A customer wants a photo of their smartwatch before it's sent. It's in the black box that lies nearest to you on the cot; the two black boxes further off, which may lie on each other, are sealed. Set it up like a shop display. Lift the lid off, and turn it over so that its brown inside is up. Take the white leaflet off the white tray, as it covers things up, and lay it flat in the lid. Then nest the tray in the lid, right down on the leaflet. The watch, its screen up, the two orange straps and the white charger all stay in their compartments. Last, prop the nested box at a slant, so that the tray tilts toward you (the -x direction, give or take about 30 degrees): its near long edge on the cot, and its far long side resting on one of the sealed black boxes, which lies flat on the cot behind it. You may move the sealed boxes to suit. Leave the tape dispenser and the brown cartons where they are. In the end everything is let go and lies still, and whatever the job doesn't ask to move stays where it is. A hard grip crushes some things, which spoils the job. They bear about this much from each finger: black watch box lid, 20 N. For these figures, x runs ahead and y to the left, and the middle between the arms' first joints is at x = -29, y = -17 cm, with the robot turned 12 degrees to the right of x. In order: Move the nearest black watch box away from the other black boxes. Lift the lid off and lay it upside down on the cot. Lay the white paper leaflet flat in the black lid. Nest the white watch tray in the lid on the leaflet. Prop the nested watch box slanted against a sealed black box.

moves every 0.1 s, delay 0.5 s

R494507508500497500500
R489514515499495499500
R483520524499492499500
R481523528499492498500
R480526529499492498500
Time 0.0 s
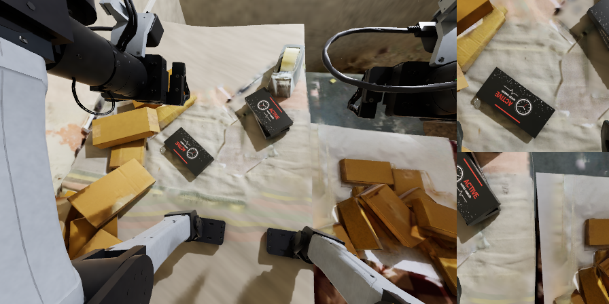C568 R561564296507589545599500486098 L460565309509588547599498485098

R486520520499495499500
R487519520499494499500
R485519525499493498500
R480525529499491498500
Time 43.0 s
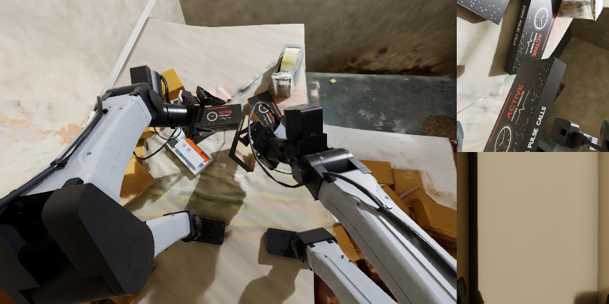C568 R502610299441568544560573468091 L482600316576558529542422547097

R506515491500506472500 L465512487490496525500
R507514492500506472500 L465512486489496525500
R507515492500506472500 L465511486489496526500
R506515493501506473500 L466511485489496526500
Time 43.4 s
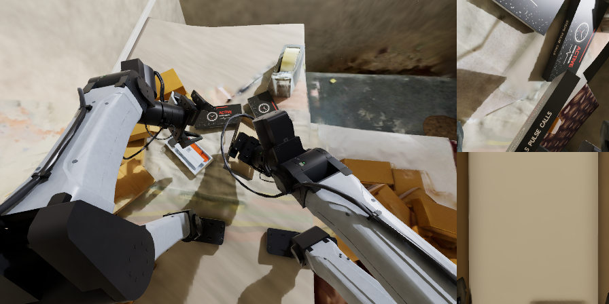C568 R500615293461582541579553470091 L474602312559577524558439554097

R506521494502506476500 L469511486489496523500
R506522497502506481500 L473511488490496520500
R507522497502506484500 L477509490492496517500
R507517498502505487500 L481509491492497514500
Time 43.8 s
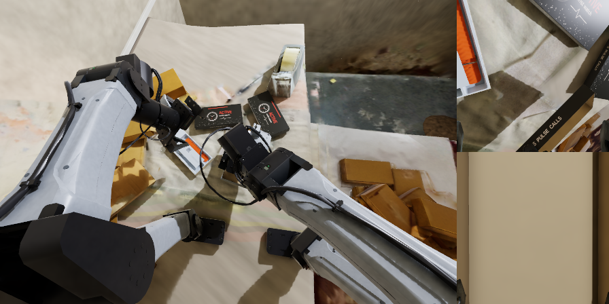C568 R498620287486592538592526471091 L465604308538591518568460561097

R507510500502504491500 L487508493494497510500
R507508501503503494500 L490510496495498507500
R506508502502502496500 L492512497495498505500
R505510501502501496500 L494513496494499504500
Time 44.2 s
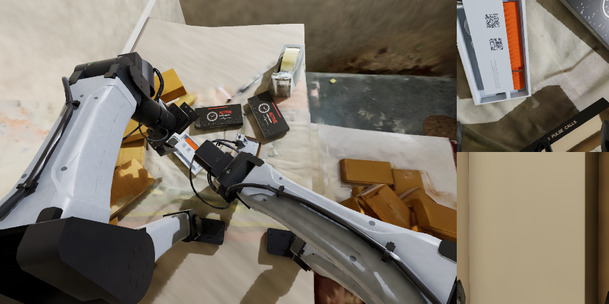C568 R498628284508593536595504469091 L458606304518598511572479566097

R507513499501501495500 L495515496494499504500
R509514497500501495500 L495517496494499504500
R511515496499501495500 L495519496494499504500
R512516495499501494500 L495521494493499503500
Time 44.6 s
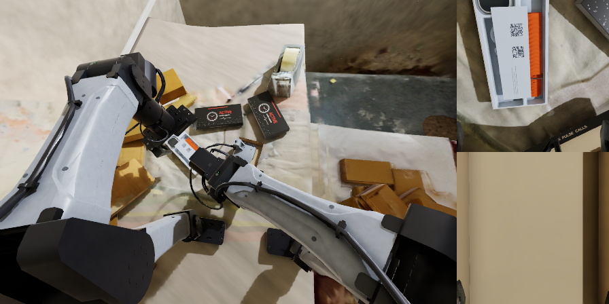C568 R498632284515592537594498467091 L454607303509599508572488568097

R514515494499501494500 L496520492492499502500
R514513493499501494500 L497518492492499502500
R514510493499501494500 L498517493492499501500
R513509494499501495500 L498517493493499501500
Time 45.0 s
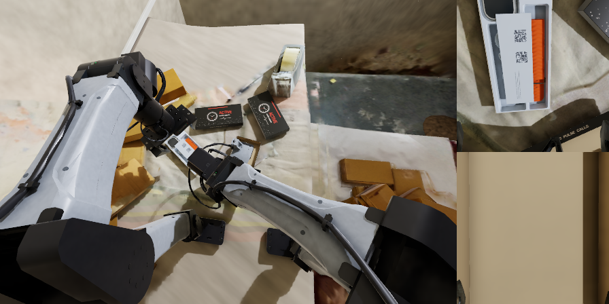C568 R496634285514591538594500467091 L453607304506599509572489568097

R513509494499501495500 L498516493493499501500
R513509494499501495500 L498516493493499501500
R510507496499501496500 L498513494494499501500
R506504498500500497500 L499508496496500501500
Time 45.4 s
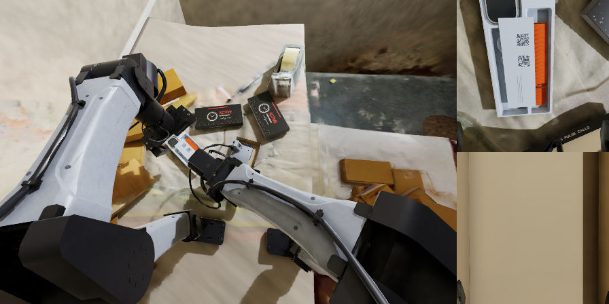C568 R496635285514591538594499467091 L453608304505600509572491569097

R504501499 L500503498
R503501499
R503501499
R503501499
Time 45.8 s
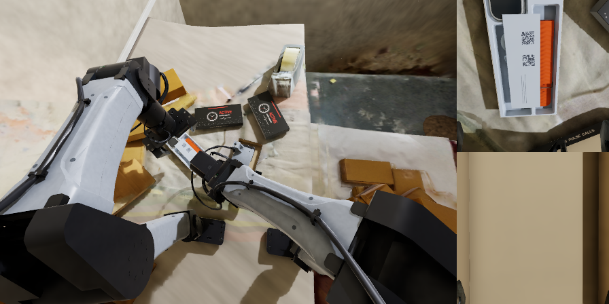C568 R498637284517591538594497466091 L452611303504600504572494569097

R502501499
R502501499
R502501499
hold
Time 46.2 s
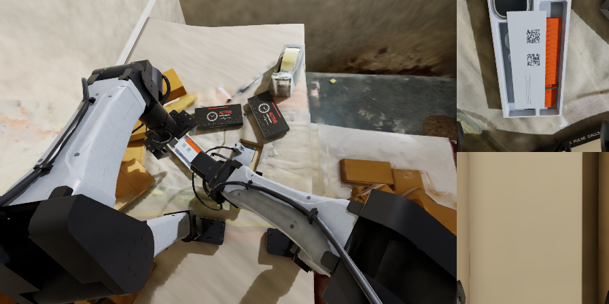C568 R499637284518591538594496466091 L452612302504600502572496569097

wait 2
R500500499499500500514 L499506501500500500495
R500500499499500500507 L499512501500500500495
R499499500499500500505 L498516502500500500492
R497498501 L497517502500500500492
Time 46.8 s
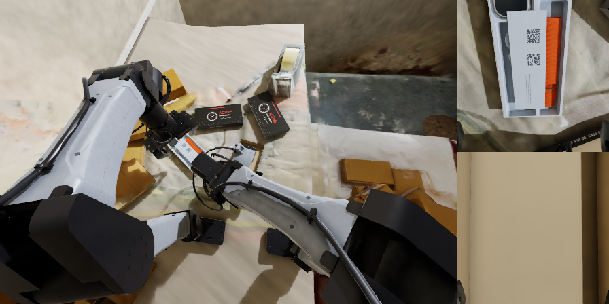C568 R499637284519591538594495466091 L452612302504600502572496569097

R494495504501500502500 L497516502500500500492
R491491506502500504500 L498516502500500500492
R490487507503500504500 L498516502500501500492
R489482507503500505500 L498517502500501500492
R488476507503500505500 L498517501500500500492
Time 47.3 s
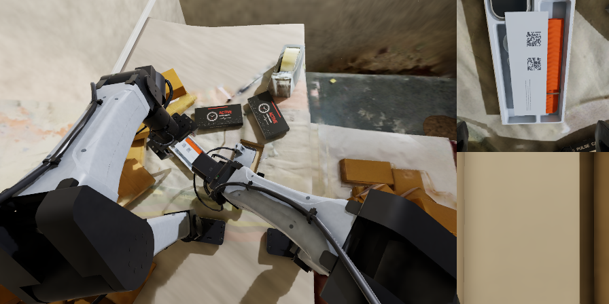C568 R500638283519591538594494466098 L452616302504600502572496569088

R487470508504500506500 L497517501500501500492
R486465508504500506500 L497517501500501500492
R487462507504500506500 L497517501500501500492
R491459513503500505500 L497516500500500500492
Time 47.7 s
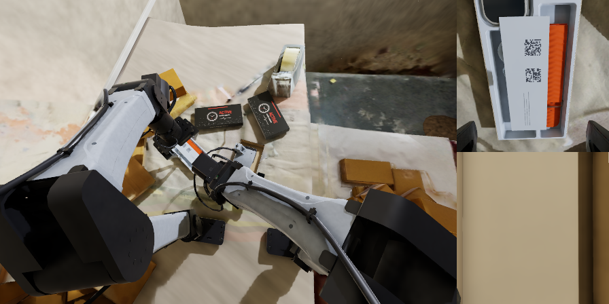C568 R500638283520591537594493466098 L452622303504600502572496569076

R494458518503500506500 L498513501500500500494
R495461521504500506500 L498510501
R496471517503500506500 L497506501
R496474514503499505500 L498505501
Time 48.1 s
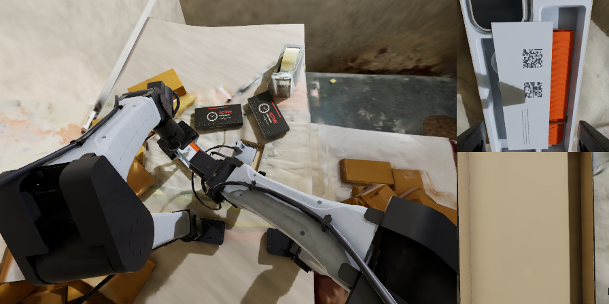C568 R500632283521591536594492466098 L452629303504600502572496569064

R497475512502499504500 L497505502
R496474513503500505500 L498505501
R495475513503500506500 L498505501
R496477512503500506500 L498504501
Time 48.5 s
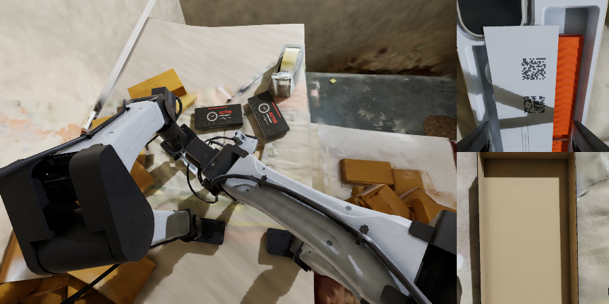C568 R501623286521591536594492466098 L452633303504600501572497569057

R496477511503500506500 L498504502
R495477510503500505500 L498503501
R495477510503500506500 L498503501
R495480510503500506500 L498502501
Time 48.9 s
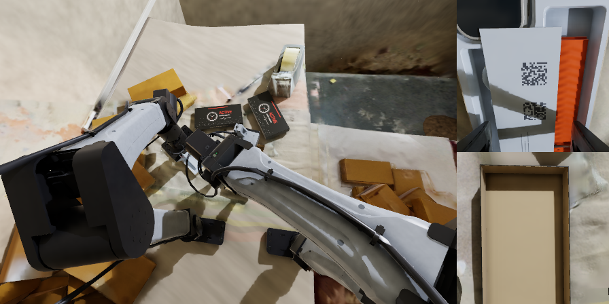C568 R502620288522591536594490466098 L452635303504600501572497569057

R495482508503500506500 L498501502
R494484507503500506500 L498501502
R493484506503500506500 L498500502
R494484506503501506500 L498500501
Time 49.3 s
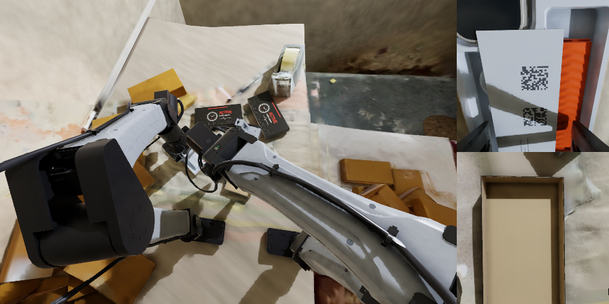C568 R503617290523591536594490467098 L452636303504600501572497569057

R494485506503501506500 L498500501
R495488505503501505500 L498500501
R497493502501500503500
R498498501
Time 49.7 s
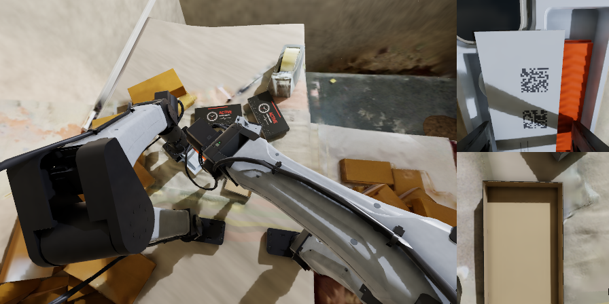C568 R503616290523591536594489467098 L452637304504600501572497569057

hold
hold
hold
L500500500500500500495
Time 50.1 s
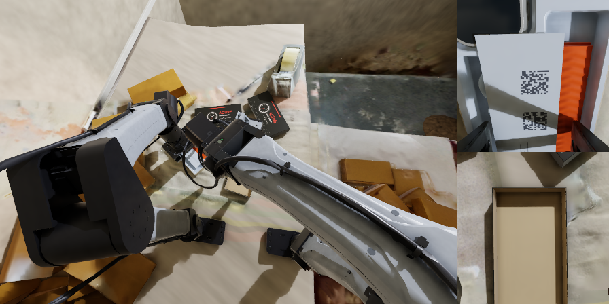C568 R502613291519591537594494466098 L452637304504600501572496570057

L500500500500500500495
L500500500500500500495
L500500500500500500495
L500500500500500500495
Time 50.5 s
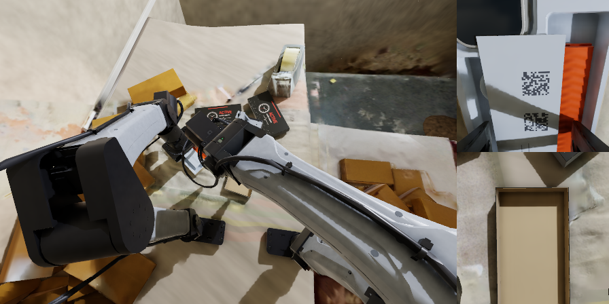C568 R502612292518591537594495466098 L452637304504600501572496569057

L500500500500500500495
L500500500500500500495
L500500500500500500495
L500500500500500500495
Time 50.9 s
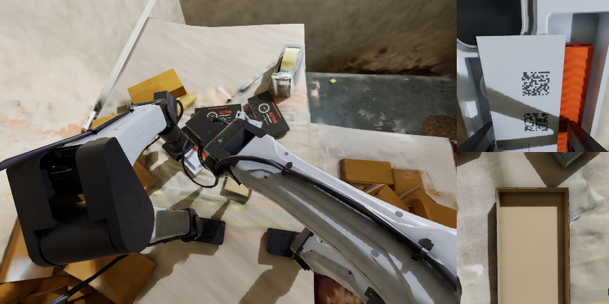C568 R502612292518591537594495467098 L452637304504600501572496569049

L500500500500500500495
L500500500500500500495
L500500500500500500495
R507497498500501503500 L500500500500500500509
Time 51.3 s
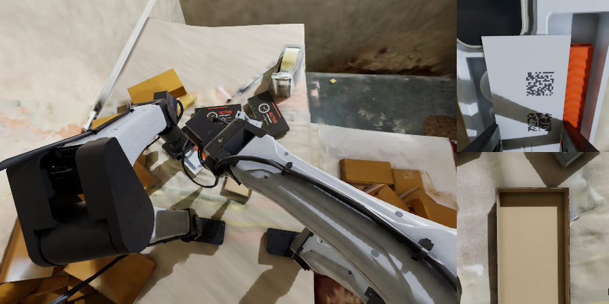C568 R502612292518591537594495467098 L452637304504600501572496569042

R513494497500502507500
R525489493500503514500 L500497502501500500500
R533489487499503518500 L499494505502500500500
R523497487497500513500 L499494505
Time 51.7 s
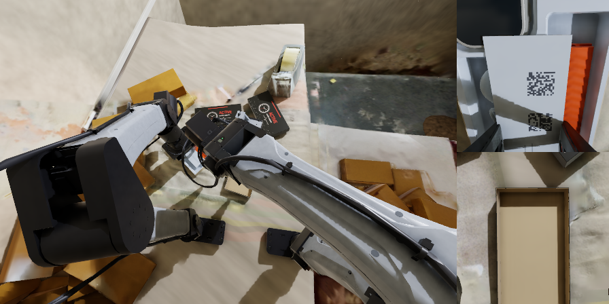C568 R502612292518591537594495467098 L452637304504600501572496569041

R519499486496498515500 L499489505
R522502485494498517500 L500485505
R517503486495498514500 L500485507
R515499485496497516500 L499480508504500500500
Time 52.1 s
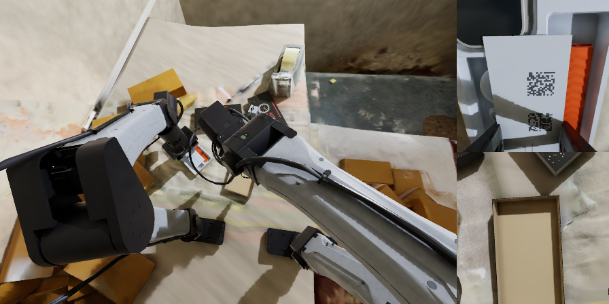C568 R508607292511592539592505461098 L452637304504600501572496569041

R520501482495497518500 L499475508504500500500
R515504484495497515500 L500477509505500500500
R512500485496495517500 L506469508506504500500
R515499484495495521500 L513462504505508500500
